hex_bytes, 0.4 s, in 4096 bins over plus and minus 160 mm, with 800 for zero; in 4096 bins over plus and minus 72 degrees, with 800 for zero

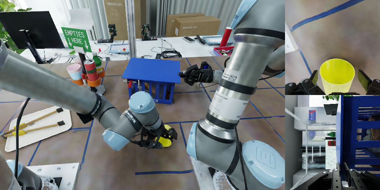R 198 462 652, -100 0 9, 0 100 0, 13. L 84 607 342, 31 94 11, -92 27 27, 84. Camera 651, -1 68 73, 100 2 0

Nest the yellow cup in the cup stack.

800800800800800800D858057FE82B800800800001
